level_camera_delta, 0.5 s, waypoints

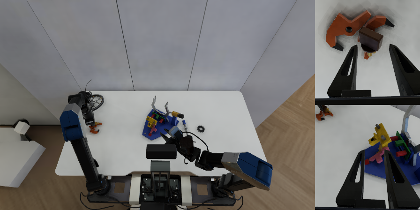R 26 758 356, -65 26 72, 74 0 67, 26. L -415 906 502, -4 100 5, -32 -6 95, 45. Camera 951, -1 82 57, 100 1 0

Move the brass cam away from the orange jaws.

R500500500500500499501 L502524498504502504497
